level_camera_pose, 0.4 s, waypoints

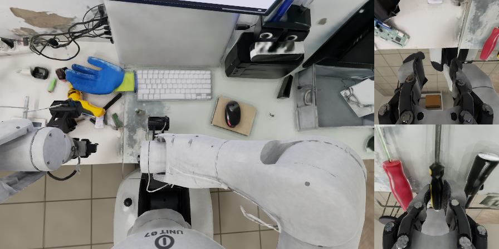R 0 739 -31, 0 100 0, 100 0 2, 19. L -226 628 -8, 4 100 0, 100 -4 2, 40. Camera 757, 12 99 10, 99 -12 0
R500685242500600500600500502019 L443657248504600500600496502040

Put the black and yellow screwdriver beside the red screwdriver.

R500685242500600500600500502000 L443657248504600500600496502041
